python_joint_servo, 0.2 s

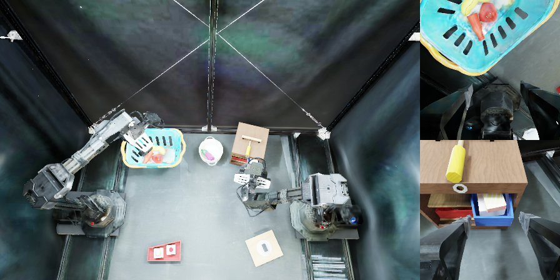R joints -4 11 39 -64 75 138, 204 -204 101, 86 -21 -46, -22 -97 3, 61. L joints 47 -11 9 0 94 -3, 210 284 254, -2 2 -100, -66 -75 0, 62. Camera -222 7 1252, 43 -1 -90, 1 -100 2
right.servo_j([-0.075, 0.193, 0.673, -1.119, 1.315, 2.402])
right.gripper.move(0.061)
left.servo_j([0.828, -0.199, 0.152, 0.007, 1.639, -0.046])
left.gripper.move(0.062)

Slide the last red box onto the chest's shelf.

right.servo_j([0.007, 0.192, 0.644, -1.063, 1.369, 2.402])
right.gripper.move(0.062)
